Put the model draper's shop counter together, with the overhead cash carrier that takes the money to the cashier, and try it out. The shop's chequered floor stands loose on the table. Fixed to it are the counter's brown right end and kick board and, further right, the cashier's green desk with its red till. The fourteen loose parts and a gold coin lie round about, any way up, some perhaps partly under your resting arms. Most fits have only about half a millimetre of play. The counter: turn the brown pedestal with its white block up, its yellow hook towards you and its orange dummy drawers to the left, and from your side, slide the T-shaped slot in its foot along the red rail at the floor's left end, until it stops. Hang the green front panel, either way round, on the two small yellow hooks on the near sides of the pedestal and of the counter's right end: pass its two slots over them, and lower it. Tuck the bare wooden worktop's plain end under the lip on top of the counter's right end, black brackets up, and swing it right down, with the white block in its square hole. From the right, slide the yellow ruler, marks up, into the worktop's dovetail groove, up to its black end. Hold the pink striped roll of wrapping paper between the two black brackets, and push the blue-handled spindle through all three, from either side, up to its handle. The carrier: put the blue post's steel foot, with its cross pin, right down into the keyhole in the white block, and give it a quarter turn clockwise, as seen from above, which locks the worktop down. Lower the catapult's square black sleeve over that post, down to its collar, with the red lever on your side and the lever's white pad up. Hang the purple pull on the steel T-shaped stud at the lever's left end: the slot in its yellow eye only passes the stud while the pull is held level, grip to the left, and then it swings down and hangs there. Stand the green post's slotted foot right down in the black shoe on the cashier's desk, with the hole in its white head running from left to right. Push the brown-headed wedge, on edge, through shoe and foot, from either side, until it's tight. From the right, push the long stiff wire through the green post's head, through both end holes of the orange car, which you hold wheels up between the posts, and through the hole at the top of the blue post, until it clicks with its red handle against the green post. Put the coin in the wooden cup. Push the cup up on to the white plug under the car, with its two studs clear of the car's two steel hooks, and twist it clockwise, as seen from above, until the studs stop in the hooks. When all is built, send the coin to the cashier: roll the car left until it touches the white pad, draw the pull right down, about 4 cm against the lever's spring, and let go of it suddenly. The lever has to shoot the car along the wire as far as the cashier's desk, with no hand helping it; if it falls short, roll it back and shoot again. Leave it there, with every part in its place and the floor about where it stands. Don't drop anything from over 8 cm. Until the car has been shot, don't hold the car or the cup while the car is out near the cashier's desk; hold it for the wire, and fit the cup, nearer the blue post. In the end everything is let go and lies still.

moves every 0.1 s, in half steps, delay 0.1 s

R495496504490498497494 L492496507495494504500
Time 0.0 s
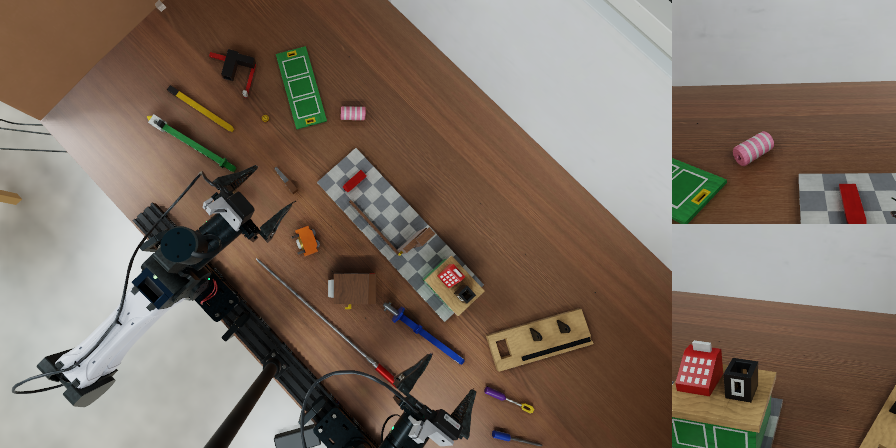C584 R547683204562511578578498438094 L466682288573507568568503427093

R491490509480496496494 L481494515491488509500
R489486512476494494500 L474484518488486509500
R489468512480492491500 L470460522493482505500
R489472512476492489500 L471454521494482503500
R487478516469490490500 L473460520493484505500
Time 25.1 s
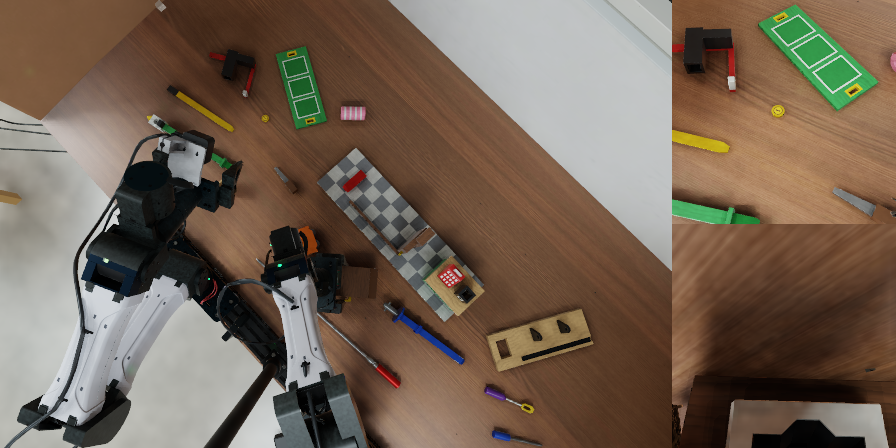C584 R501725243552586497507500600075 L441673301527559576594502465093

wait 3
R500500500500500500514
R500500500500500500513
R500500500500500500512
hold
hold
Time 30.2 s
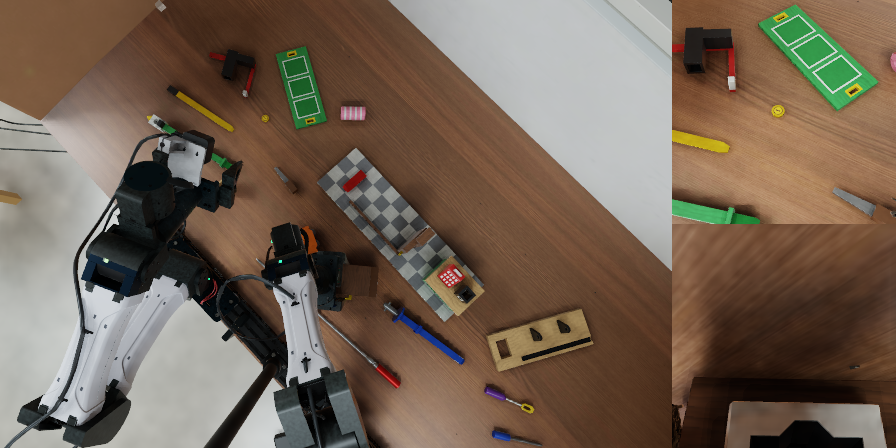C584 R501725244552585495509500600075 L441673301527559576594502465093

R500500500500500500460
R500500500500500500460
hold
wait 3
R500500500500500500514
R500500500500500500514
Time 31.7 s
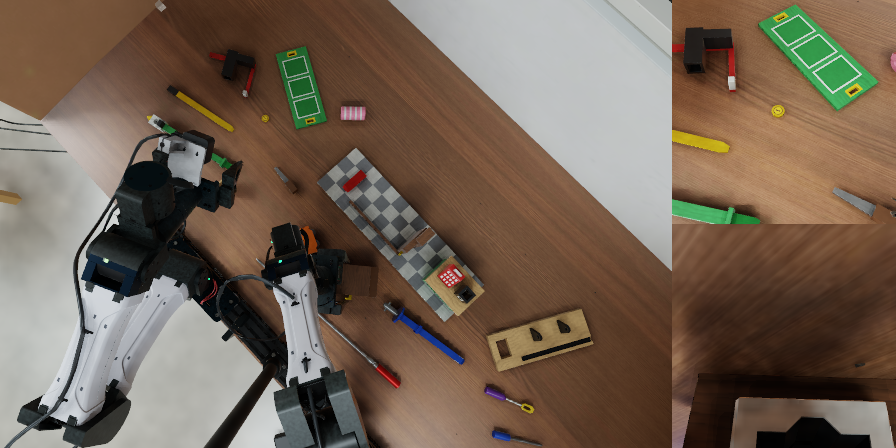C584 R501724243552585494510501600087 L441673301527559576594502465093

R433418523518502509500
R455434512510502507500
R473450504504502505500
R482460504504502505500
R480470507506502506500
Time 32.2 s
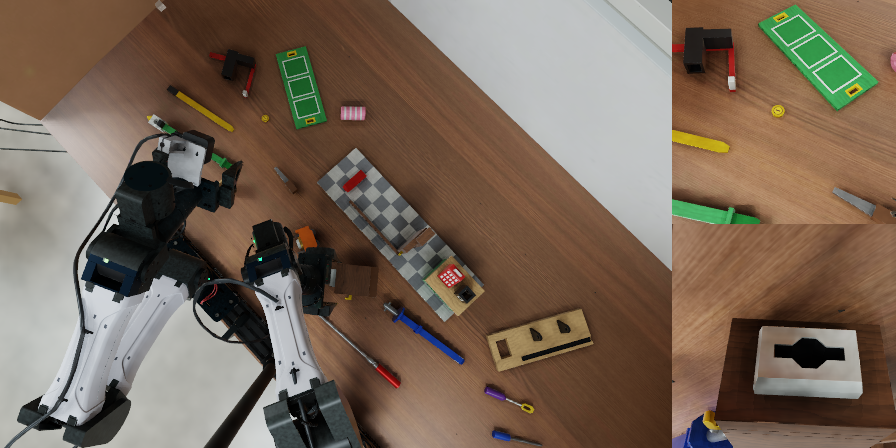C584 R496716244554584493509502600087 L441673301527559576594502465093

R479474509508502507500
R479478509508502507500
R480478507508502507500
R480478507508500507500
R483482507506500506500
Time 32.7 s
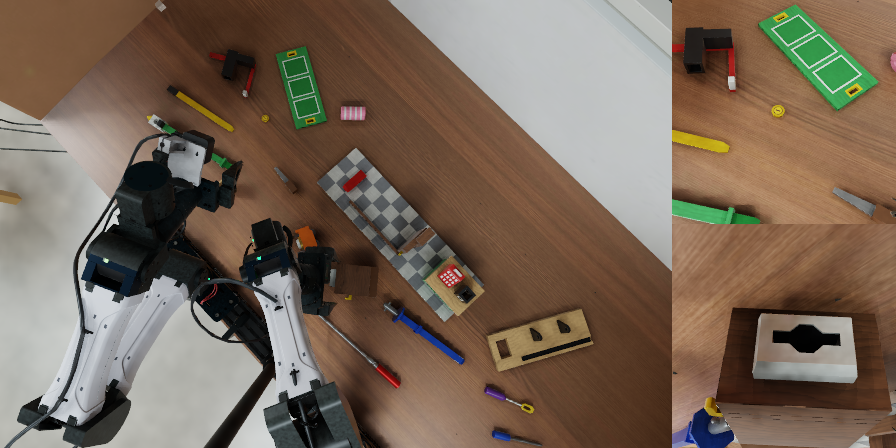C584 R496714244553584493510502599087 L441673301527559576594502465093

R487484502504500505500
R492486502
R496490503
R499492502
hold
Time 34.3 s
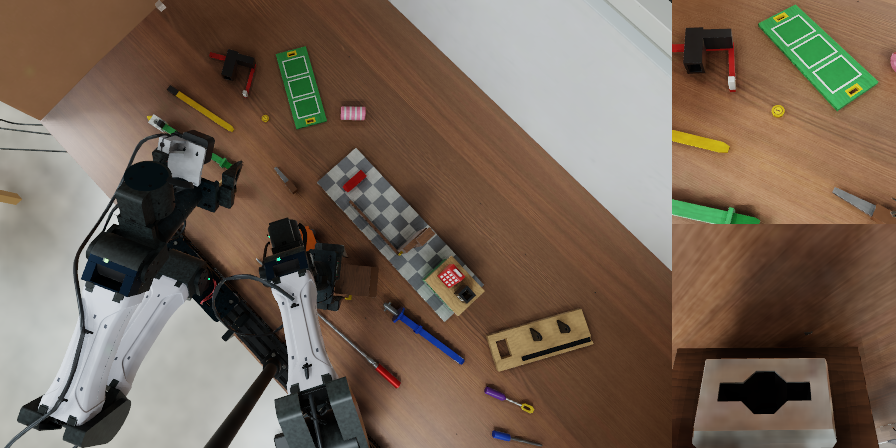C584 R500722247549587498511496599087 L441673301527559576594502465093

R518528483489500494500
R519526485489500494500
R517526484489500494500
R517526486491500495500
R515526485491498495500
R514524487492498493500
R511516492494500494500
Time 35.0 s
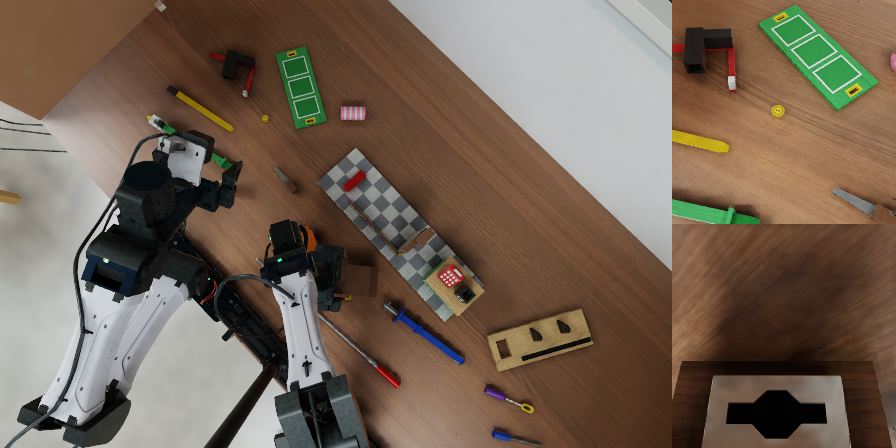C584 R500723245550587496511498599087 L441673301527559576594502465093

R507506499
R505500503
R502498505
R500498504
hold
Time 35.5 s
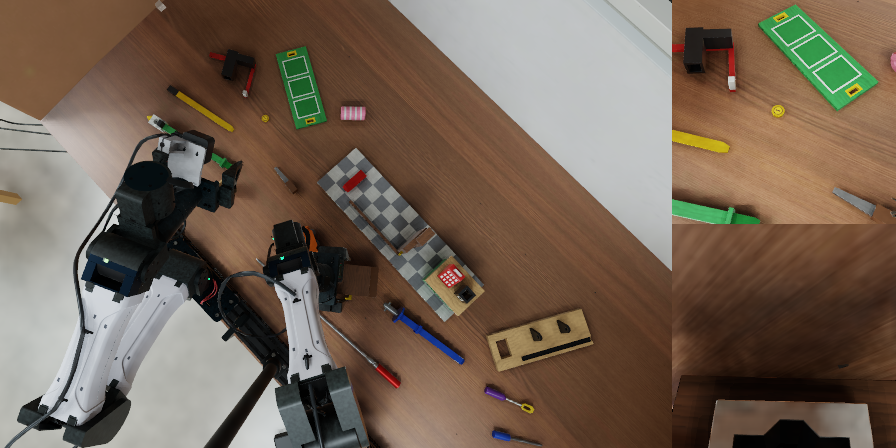C584 R502725245552585495511500599087 L441673301527559576594502465093

R498498504
R498498504
R498498504
R498498504
R498498504
R498498504
R498498504
R498498504
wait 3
R498500499502500501460
R498500499502500501460
R499500497499500502460
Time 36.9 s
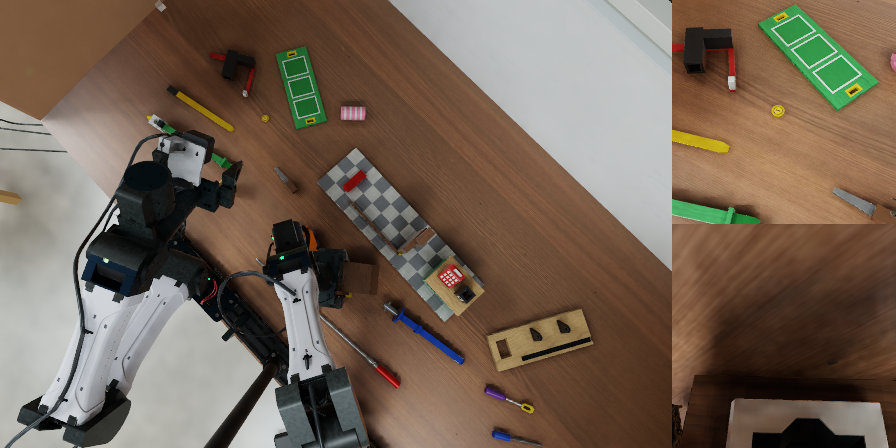C584 R502725245552585495511499599075 L441673301527559576594502465093

R499500497499500502460
R499500497500500500460
hold
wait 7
R501500498499500502514
R502500496499500502514
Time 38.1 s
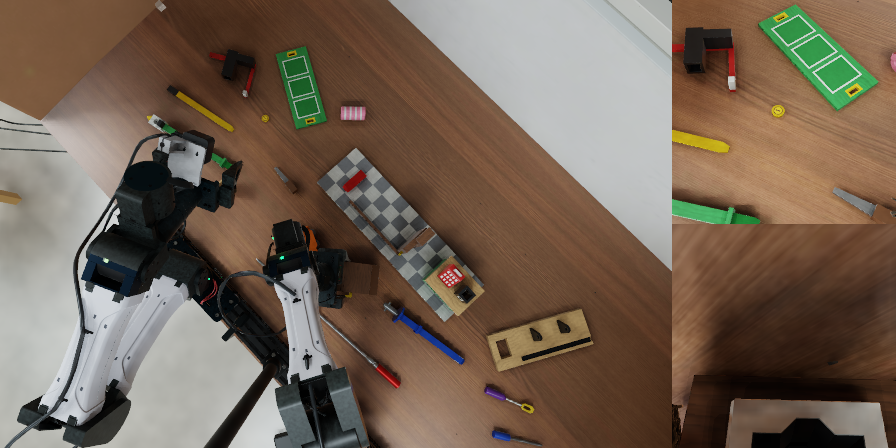C584 R502725245552585495511499599075 L441673301527559576594502465093

R499500497499500502512
hold
hold
hold
R470464509506502506500
R444430515513502509500
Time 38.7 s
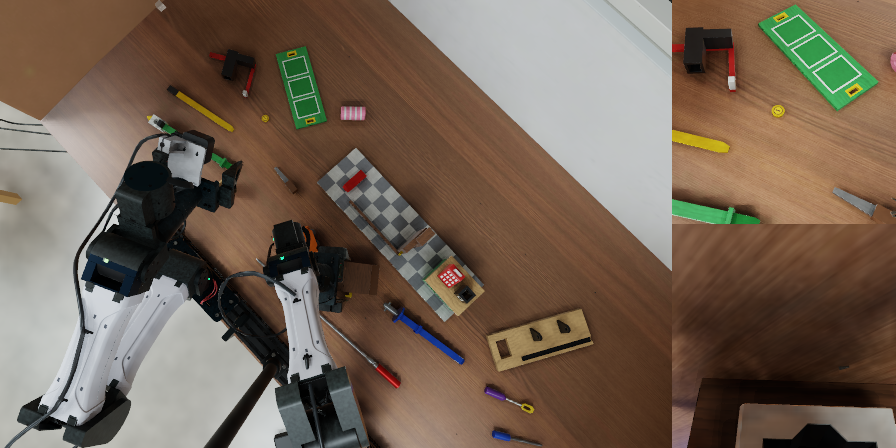C584 R502725244552585494511501599087 L441673301527559576594502465093

R440418522516502509500
R439418524517500507500
R464440512508500502500
R485462503499500497500
R492474502
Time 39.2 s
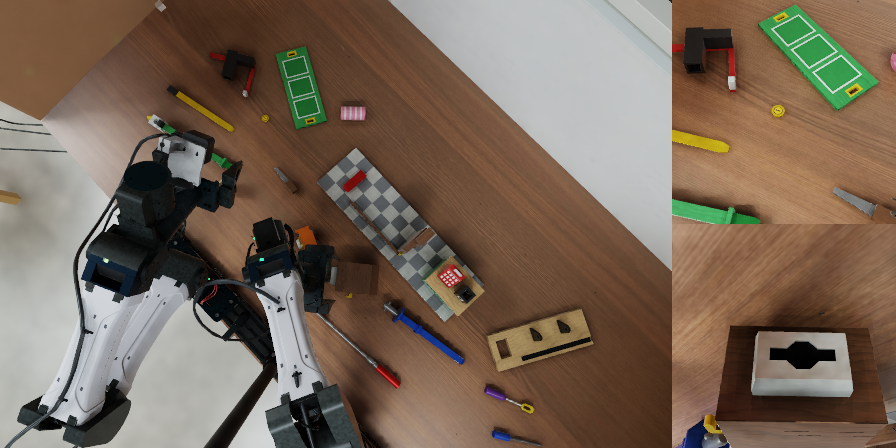C584 R495714244551586494511501599087 L441673301527559576594502465093

R491482509
R490488510
R490488510
R490488510
R492492507
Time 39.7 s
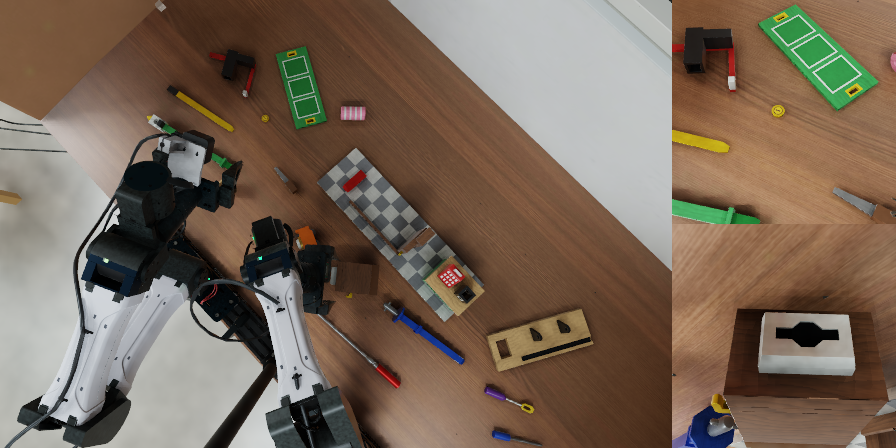C584 R495713245551586494511500599087 L441673301527559576594502465093

R494496503
hold
hold
hold
hold
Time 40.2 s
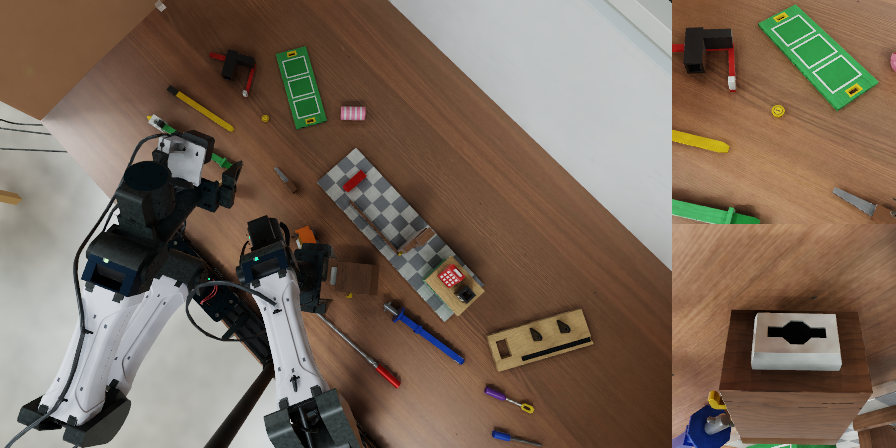C584 R494712246551586495511499599087 L441673301527559576594502465093

hold
R532542495492500493500
R564582491485500490500
R570596483484500491500
R572592473481500492500
R539550487494500499500
R512518502504498502500
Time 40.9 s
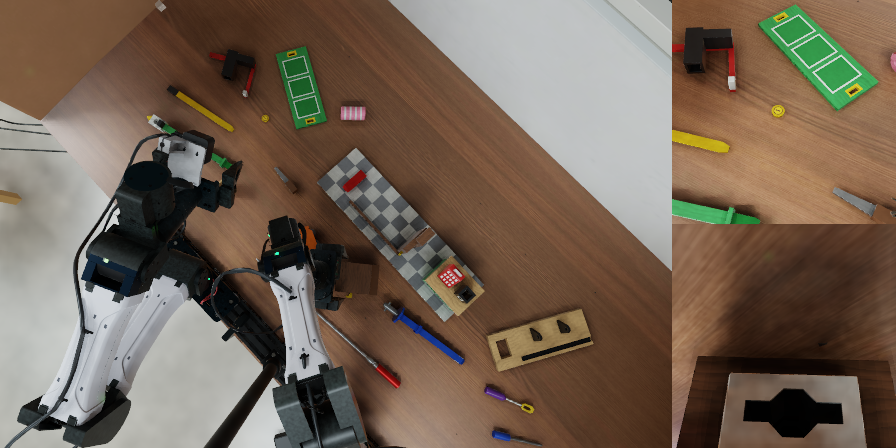C584 R501723246552585493512501599087 L441673301527559576594502465093

R507510499
R509508491
R513508489
R512506491
R513506489
R512506491
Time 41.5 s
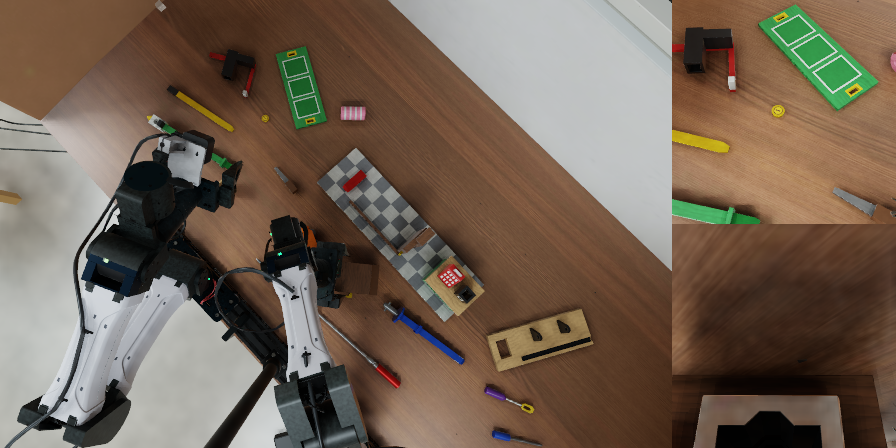C584 R501725247551586495512498599087 L441673301527559576594502465093

R509504491
R506500497
R507496499
R505494503
R503494504
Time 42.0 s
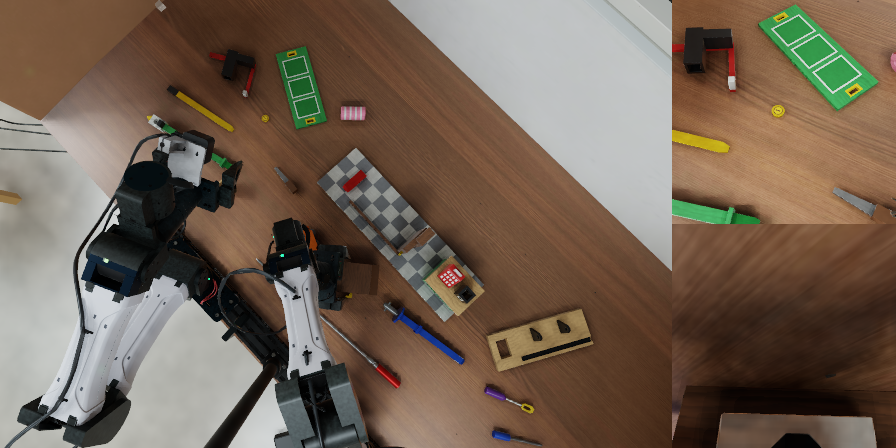C584 R502726245552585494511500599087 L441673301527559576594502465093

R499494502
R499494502
R499496502
hold
hold
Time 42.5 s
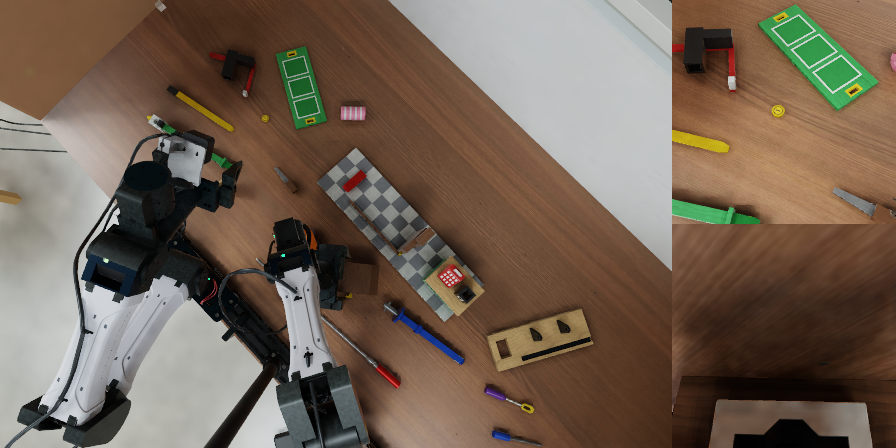C584 R502725246551586494511500599087 L441673301527559576594502465093

hold
R500500500500500500460
R500500500500500500460
R500500500500500500460
R500500500500500500460
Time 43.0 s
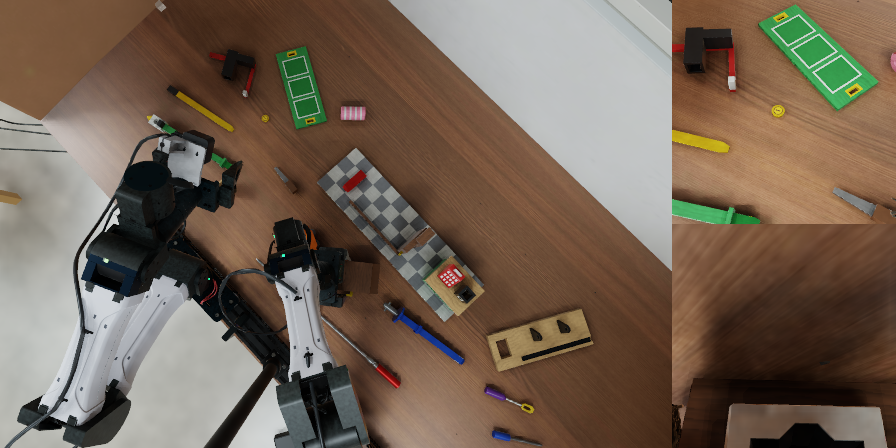C584 R502725246552586494511500599075 L441673301527559576594502465093

R500500500500500500460
hold
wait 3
R500500500500500500514
R500500500500500500514
R500500500500500500512
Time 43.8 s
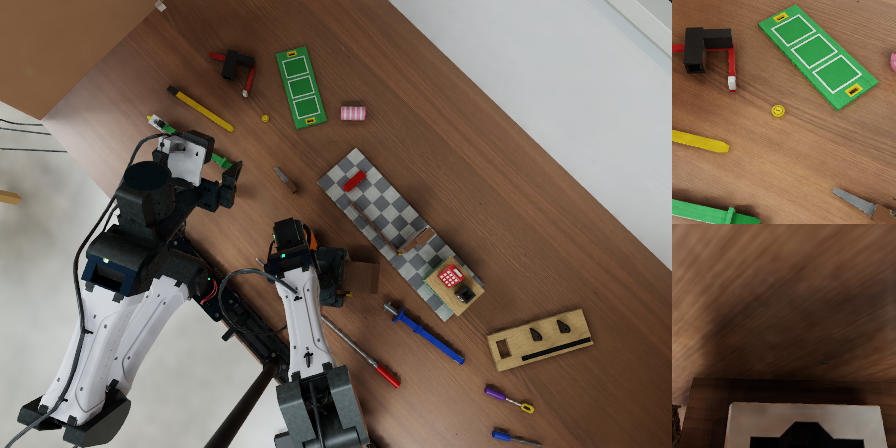C584 R502725246552586494511500599081 L441673301527559576594502465093

hold
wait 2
R472468505504502505500
R445436514511502508500
R440422518514504508500
R434424521514502508500
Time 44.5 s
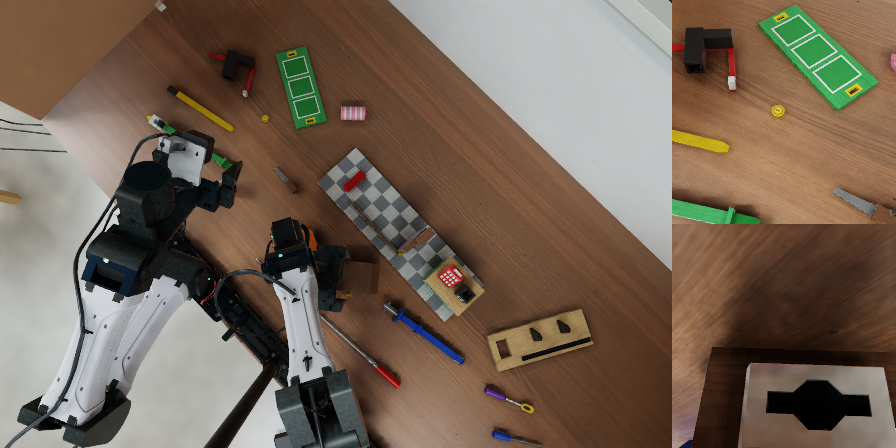C584 R500720246552585494512499599087 L441673301527559576594502465093

R458454507503502504500
R478478499495502502500
R488492498493502501500
R486500501
R485508503
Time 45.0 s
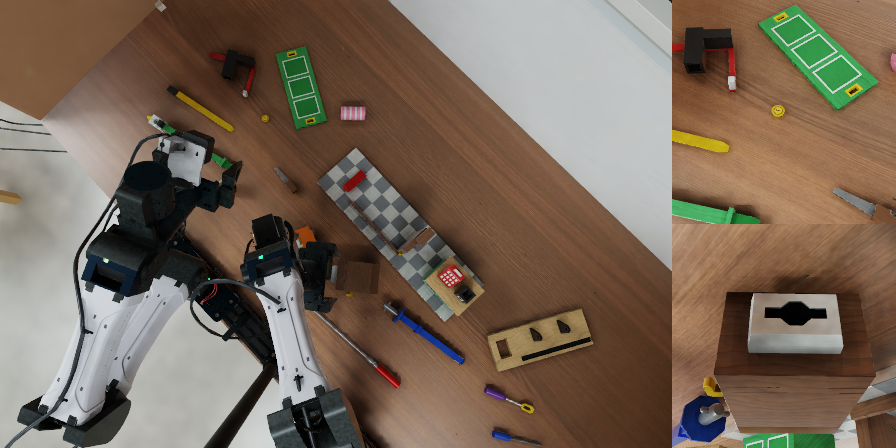C584 R496711247552585496511498599087 L441673301527559576594502465093

R486510501
R486510501
R487512500
R488516496
R493514496
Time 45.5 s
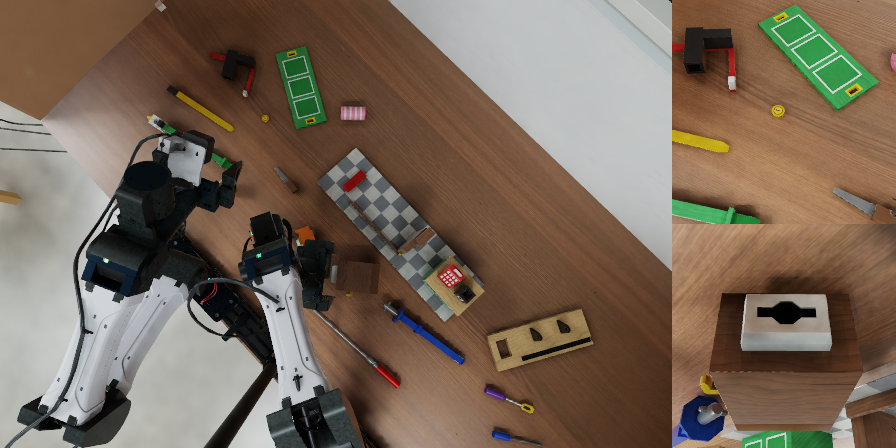C584 R495711247552586495512498599087 L441673301527559576594502465093

R496508498
hold
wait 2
R520522497496498498500
R534540496493498496500
R547554489488498493500
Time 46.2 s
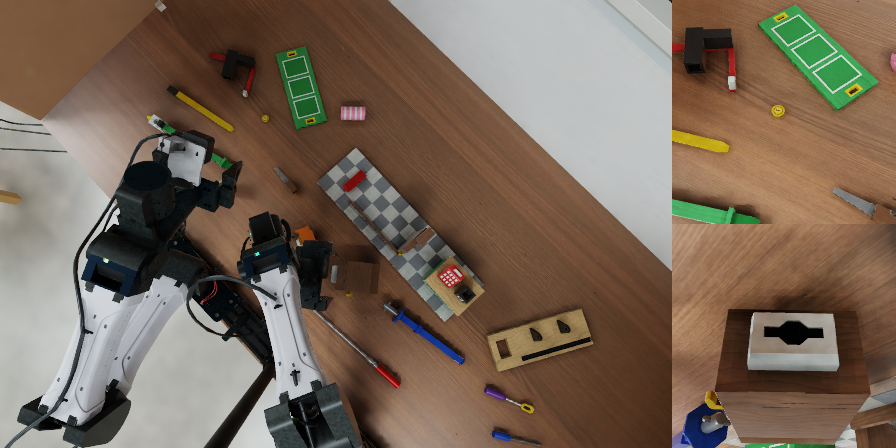C584 R494713247551586495512499599087 L441673301527559576594502465093

R552556483484498491500
R547540484486498492500
R539532487492498493500
R535530489496498495500
R534530487496500495500
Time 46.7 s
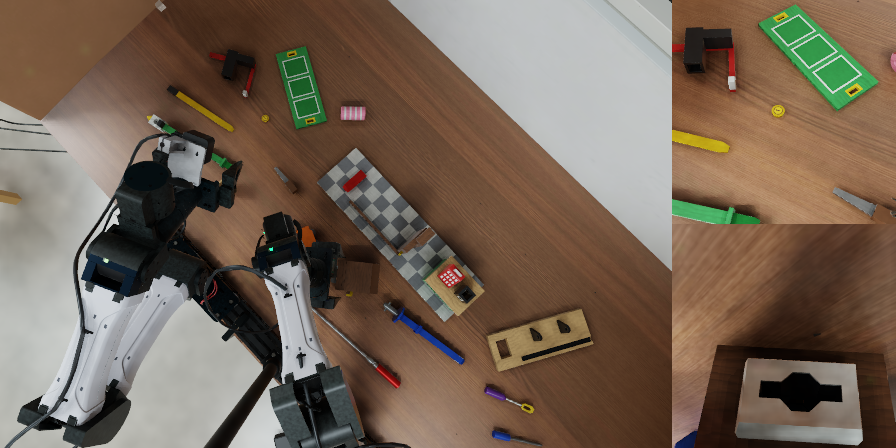C584 R499721246551585491512503599087 L441673301527559576594502465093

R534524487496500495500
R524514493500500496500
R517506498502498496500
R514500503504498497500
R512496504505500498500
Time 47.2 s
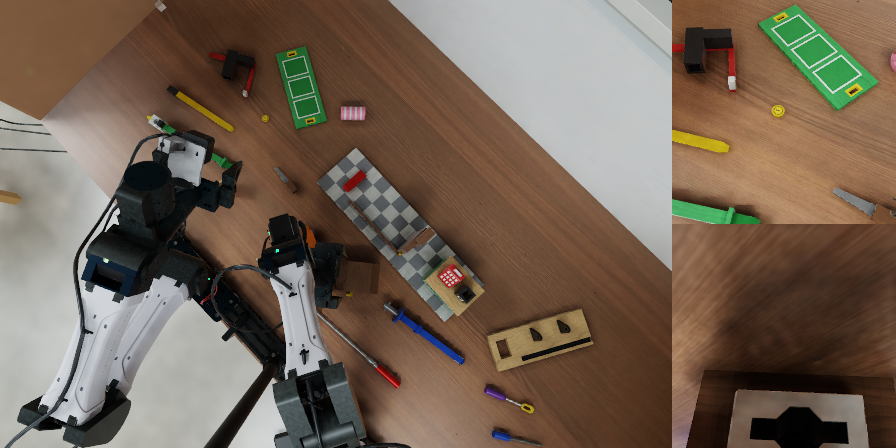C584 R500724246551586492513502599087 L441673301527559576594502465093

R512494502
R513494500
R513494500
R513494500
R513494500
R512494499
R513492498
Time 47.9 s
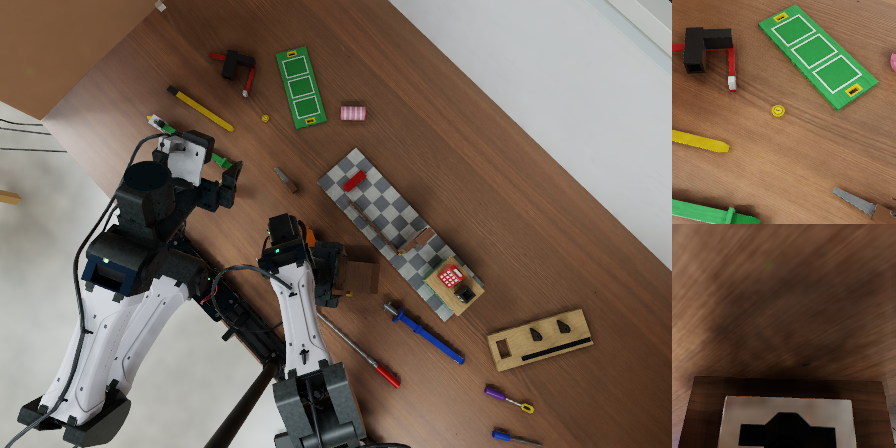C584 R500724247551586493513501599087 L441673301527559576594502465093

R511492501
R505490503
R503490504
R501492503
R499496502
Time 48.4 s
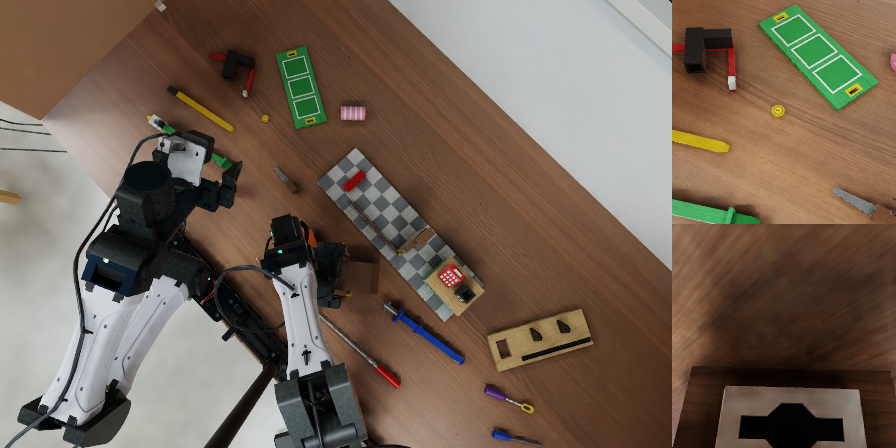C584 R501723247552585493513500599087 L441673301527559576594502465093

hold
hold
R500500500500500500460
R500500500500500500460
R500500500500500500460
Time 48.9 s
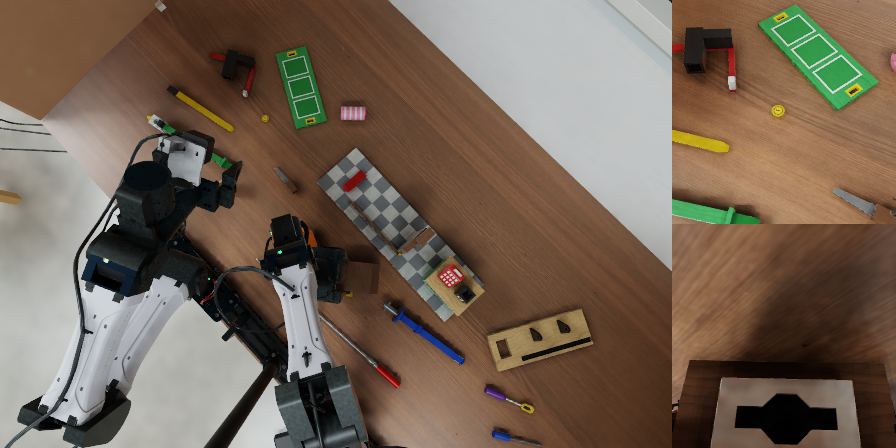C584 R501723247552585494512500599064 L441673301527559576594502465093

R499500497500500500460
R499500497500500500460
R501500498500500500460
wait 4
R496448507507504504490
R491394516515508506490
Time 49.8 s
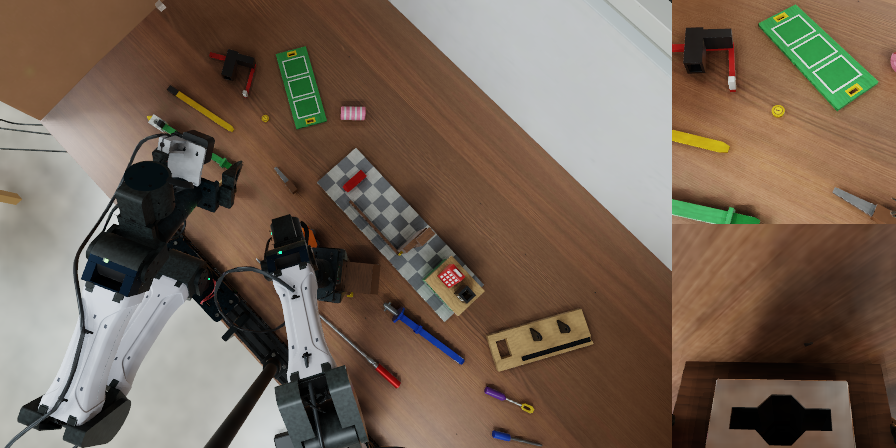C584 R501723246552585493512500599064 L441673301527559576594502465093

R478370524528514520490
R465370540543522534490
R460400533547530548490
R459428526544536558490
R454446534545538565490
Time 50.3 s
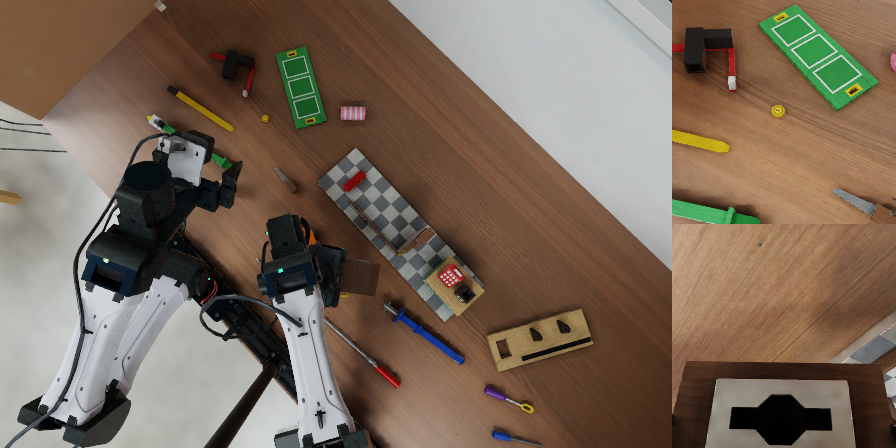C584 R498702250537593507523484596064 L441673301527559576594502465093

R449456536543536568490
R444458545540532574490
R440456547536530576490
R442452553534526580490
R438450555535522583490
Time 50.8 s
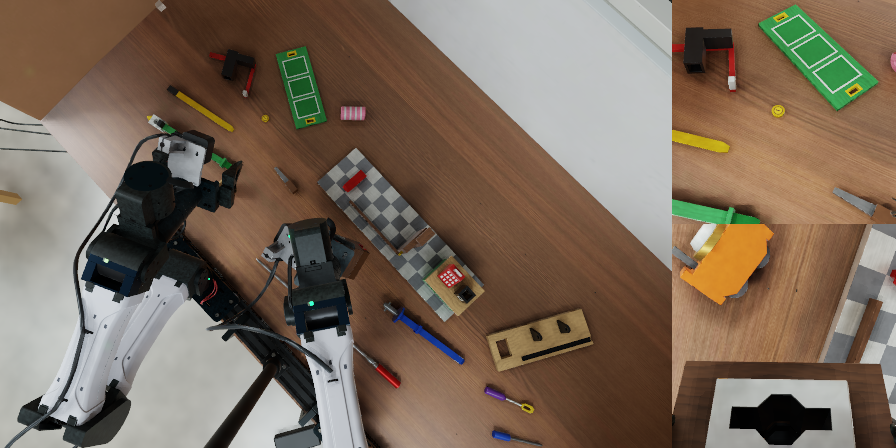C584 R491692262498592539555469577064 L441673301527559576594502465093

R441444555533514586490
R441440550529508589490
R449458548524498590490
R452476547520492590490
R475518543510486583490
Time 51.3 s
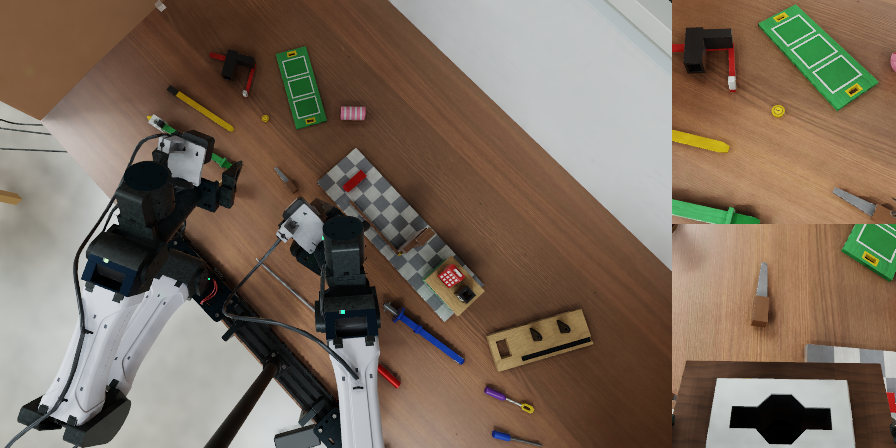C584 R486684275466569563574478564064 L441673301527559576594502465093

R492560544503484574490
R506594540492484548490
R511600533488484526490
R510590524488488514490
R515580522491492509490
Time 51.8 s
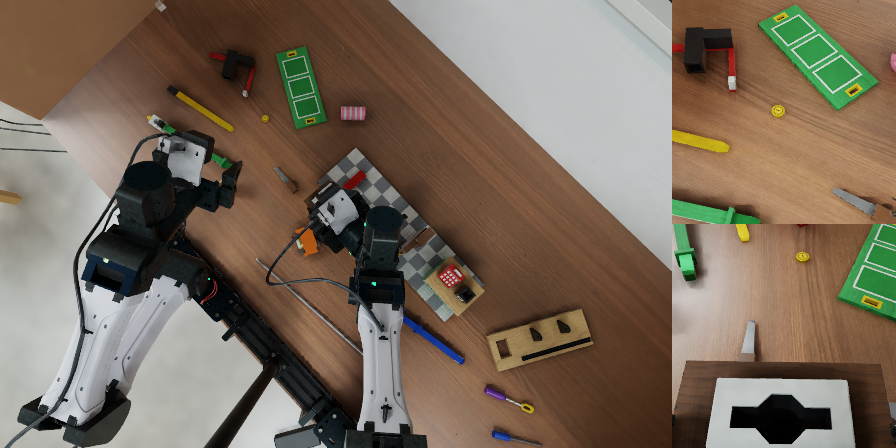C584 R491699285446553566577498564064 L441673301527559576594502465093

R508548518496494507490
R499518518502494505490
R489494517506492506490
R487492516506492506490
R487492516505492507490
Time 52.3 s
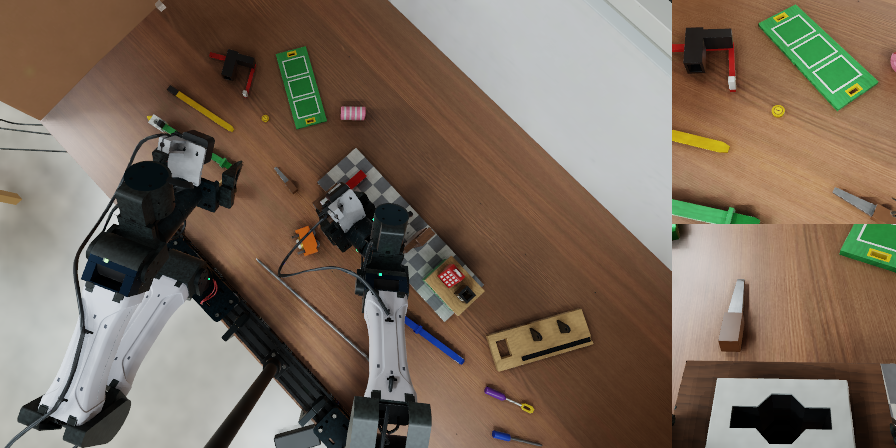C584 R494705285447555564577501563064 L441673301527559576594502465093

R488492514503492506490
R489496512503492506490
R492496507503494504490
R494500503
hold
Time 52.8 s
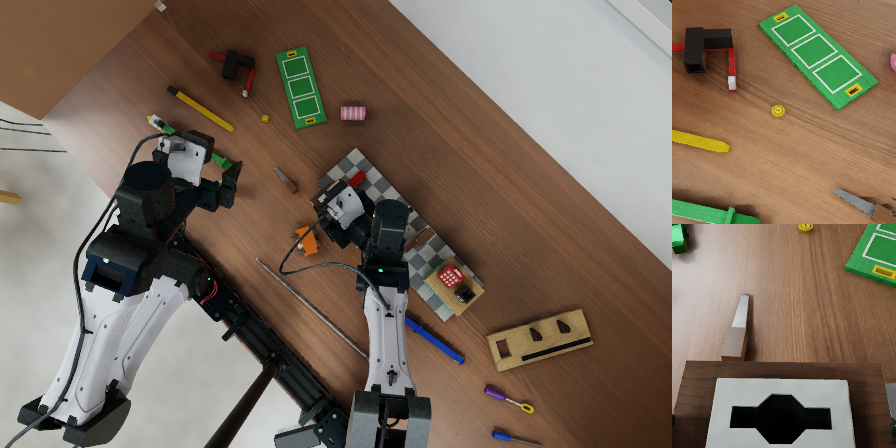C584 R493705287443552563575502566064 L441673301527559576594502465093

hold
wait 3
R504508502
R504514505
R503514504
R505512503497500501490
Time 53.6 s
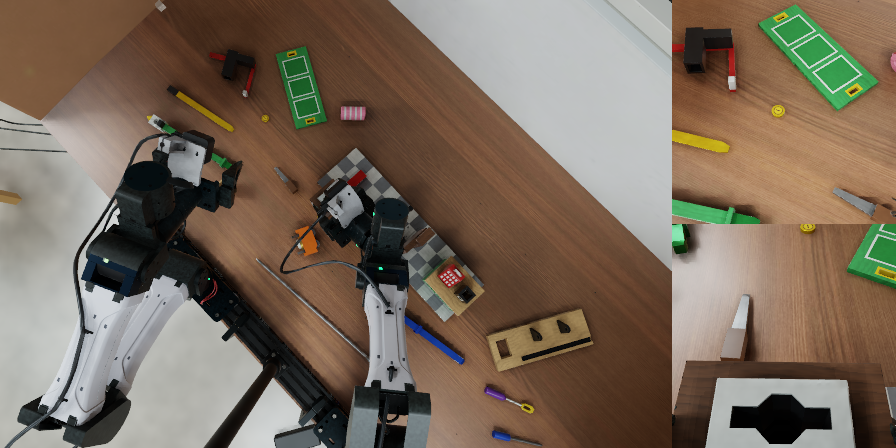C584 R492706287442552563575502567064 L441673301527559576594502465093

R507508504
R511504506
R513506505
R515504506
R513502505
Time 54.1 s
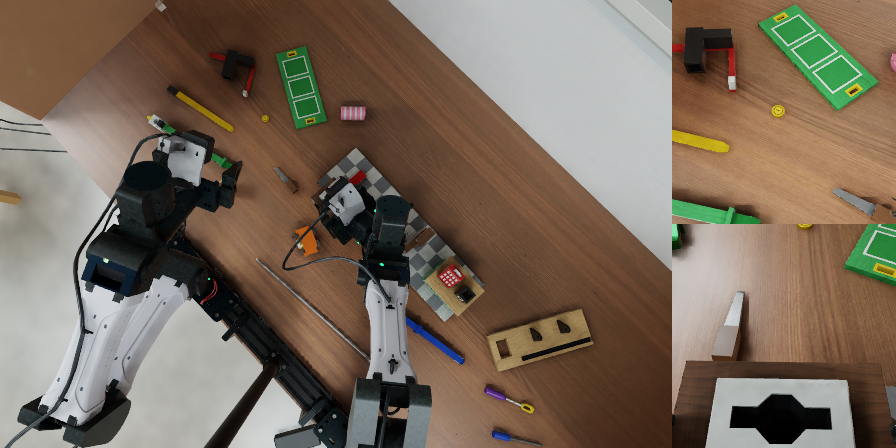C584 R493707289442552563574502567064 L441673301527559576594502465093

R510502503
R507504499
R505504498
R506504497
R506504497
R506504497
